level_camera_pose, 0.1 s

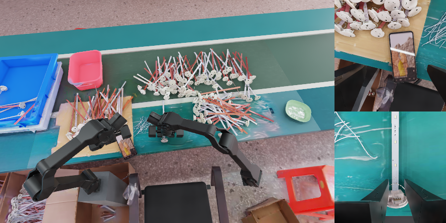R -19 940 390, -11 98 15, 99 10 4, 21. L -270 818 317, -10 96 27, 92 -2 38, 85. Camera 976, -1 87 50, 100 1 0
R495735348489598515599510504021 L432705329490596527592498538085

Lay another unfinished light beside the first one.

R502724349491598516599511489021 L432705329491596527592498538086
